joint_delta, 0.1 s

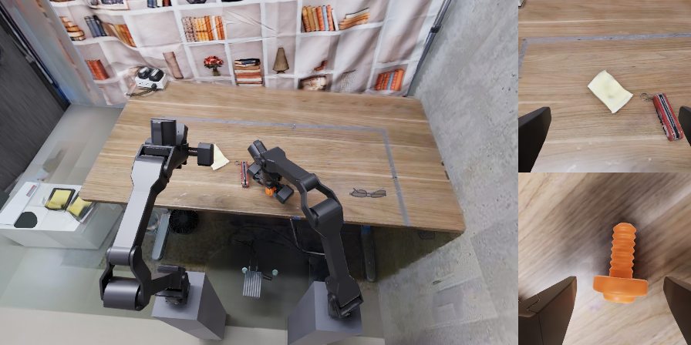R joints 33 127 100 -56 7 73, 389 -18 36, 17 -4 -98, -64 -77 -8, 59. L joints -1 70 74 -43 1 1, 355 238 300, 79 -4 -62, -5 -100 0, 86. Camera -168 -2 945, 57 3 -82, 7 -100 1

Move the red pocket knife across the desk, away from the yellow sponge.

R500500500500500500499
